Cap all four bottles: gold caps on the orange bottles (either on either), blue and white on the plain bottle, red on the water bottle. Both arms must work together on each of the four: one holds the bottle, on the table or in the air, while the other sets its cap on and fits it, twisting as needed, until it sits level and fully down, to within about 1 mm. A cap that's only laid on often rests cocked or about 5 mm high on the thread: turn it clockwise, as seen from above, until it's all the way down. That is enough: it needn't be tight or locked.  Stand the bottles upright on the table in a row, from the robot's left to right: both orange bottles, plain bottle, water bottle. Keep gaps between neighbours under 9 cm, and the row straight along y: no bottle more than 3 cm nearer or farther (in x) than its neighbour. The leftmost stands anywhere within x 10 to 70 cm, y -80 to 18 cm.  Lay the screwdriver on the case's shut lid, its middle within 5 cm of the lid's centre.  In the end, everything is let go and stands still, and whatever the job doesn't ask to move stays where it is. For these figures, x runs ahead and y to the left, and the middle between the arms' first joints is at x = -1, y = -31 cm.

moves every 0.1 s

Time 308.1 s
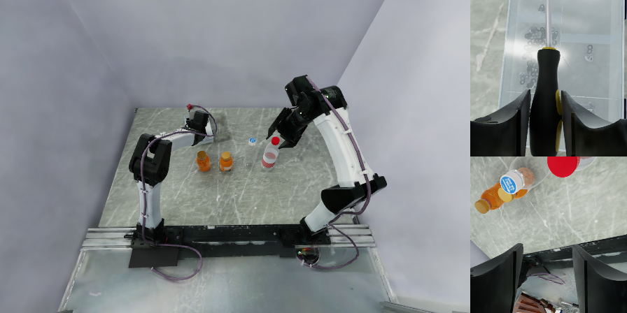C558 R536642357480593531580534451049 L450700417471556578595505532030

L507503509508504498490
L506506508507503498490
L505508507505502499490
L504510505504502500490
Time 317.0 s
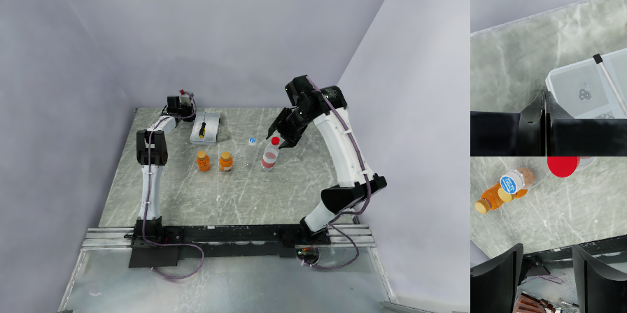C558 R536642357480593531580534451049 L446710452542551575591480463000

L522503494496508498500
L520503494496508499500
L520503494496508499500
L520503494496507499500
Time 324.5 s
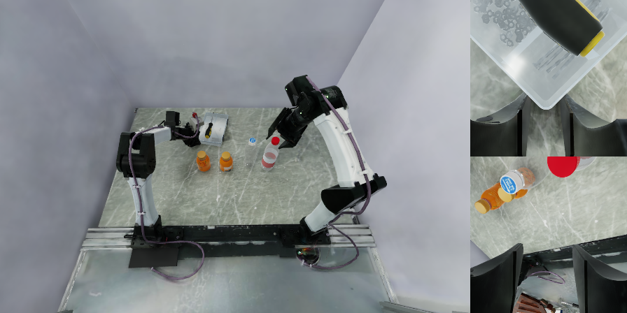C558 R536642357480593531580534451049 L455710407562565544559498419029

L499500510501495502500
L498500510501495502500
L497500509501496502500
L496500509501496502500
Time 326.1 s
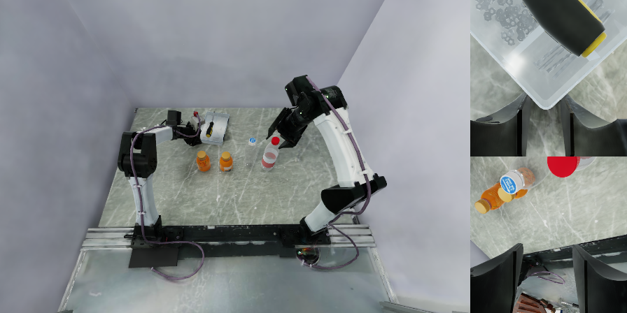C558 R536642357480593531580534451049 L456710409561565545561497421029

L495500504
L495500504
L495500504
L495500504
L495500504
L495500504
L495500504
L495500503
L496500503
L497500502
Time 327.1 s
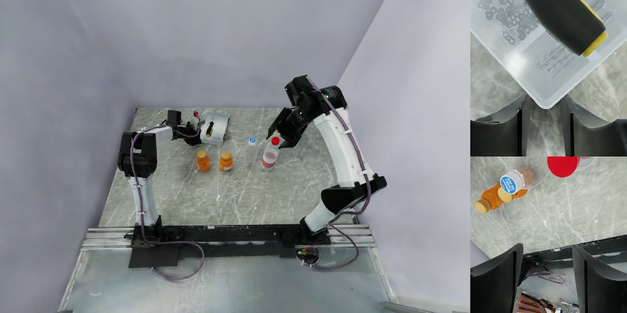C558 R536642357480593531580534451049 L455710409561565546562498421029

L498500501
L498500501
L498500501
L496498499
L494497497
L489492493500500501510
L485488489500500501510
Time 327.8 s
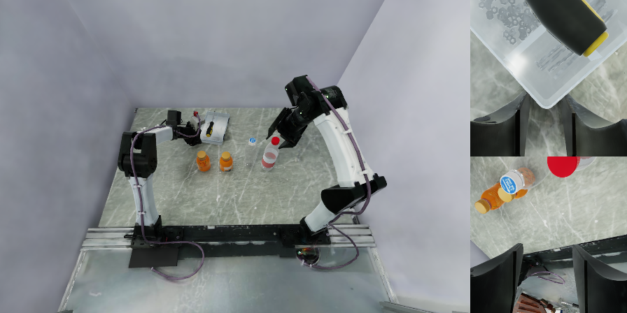C558 R536642357480593531580534451049 L455710409560565546562498422035

L479481483500500501519
L474474477500500500512
L473466472500501500522
L475457472501503500515
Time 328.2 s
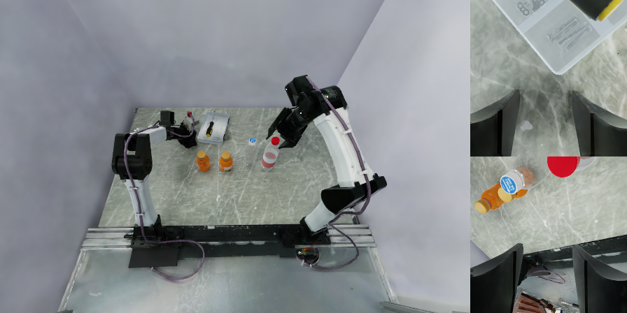C558 R536642357480593531580534451049 L447708407557567548565499424058

L480455472501504499522
L485458470500505498513
L491467471499506497513
L496474472498506497505
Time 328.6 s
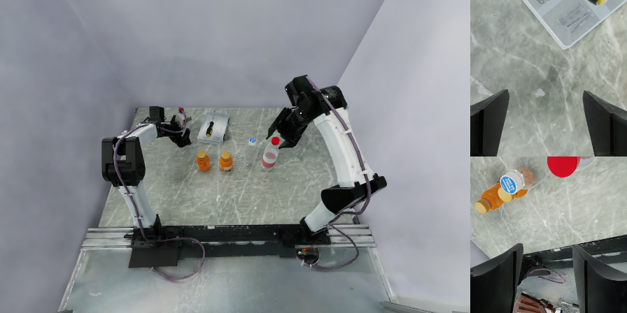C558 R536642357480593531580534451049 L440699404555566550566502425076

L501481476498506496500
L505484480499506496500
L506484483500505496500
L506484485501505496500
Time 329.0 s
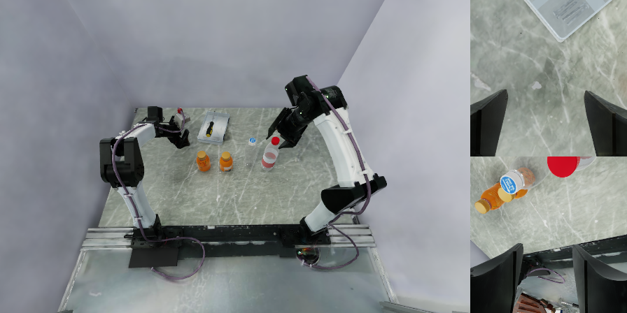C558 R536642357480593531580534451049 L439698402556568548565500424079

L506484485501504496500
L506484485501504496500
L506483485501504496500
L506483487501504496500
L506482487501504496500
L506482487501504496500
L506482487501504496500
L506482487501504496500
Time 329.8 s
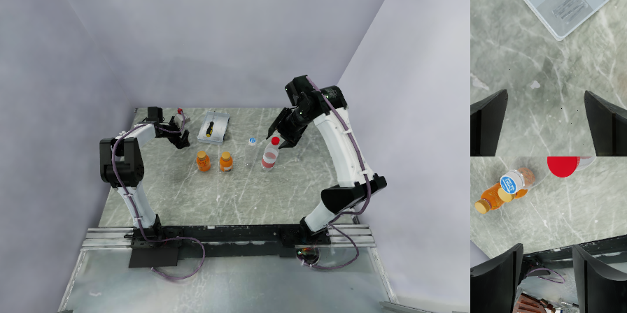C558 R536642357480593531580534451049 L439698401556568548565500424079

L506482487501504496500
L505484488501504497500
L503490491501503498500
L502498494
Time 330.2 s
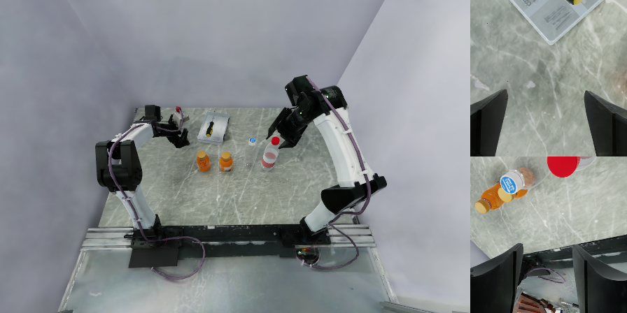C558 R536642357480593531580534451049 L440693399559565548563500422079

L501504496
L500505496
L500504498
L500504498
L500504498
L500504498
L500504498
L500504498
L500503498
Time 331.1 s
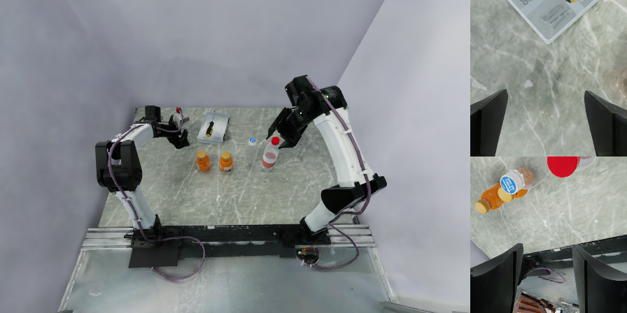C558 R536642357480593531580534451049 L441693398560565547562500422079

L500503499
L500502499
L500502500
L500502500
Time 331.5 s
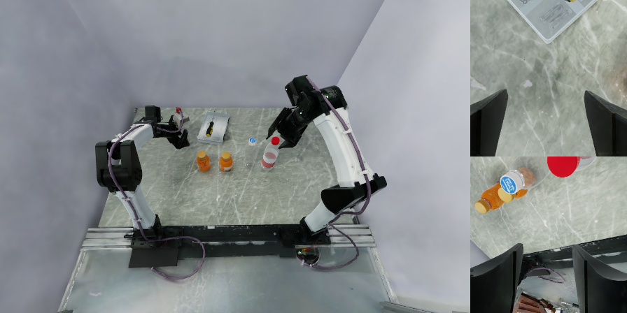C558 R536642357480593531580534451049 L441693398560565547562500422079

L500502500
L500502500
L500502500
L500502500
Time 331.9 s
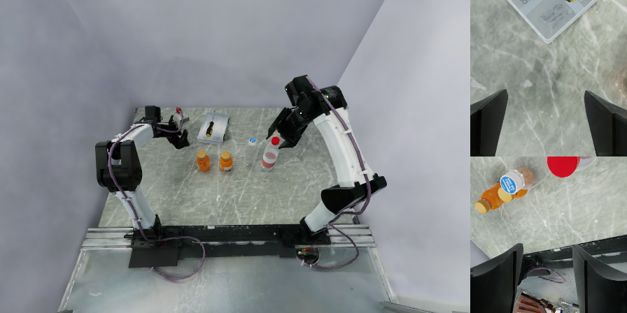C558 R536642357480593531580534451049 L441694398560565547562500422079

L500502500
hold
hold
hold
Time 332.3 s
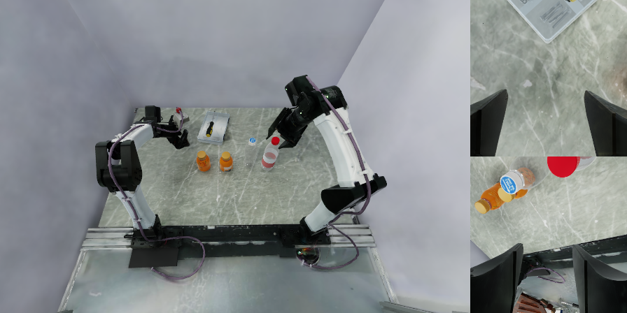C558 R536642357480593531580534451049 L441694398560565547562499422079

done
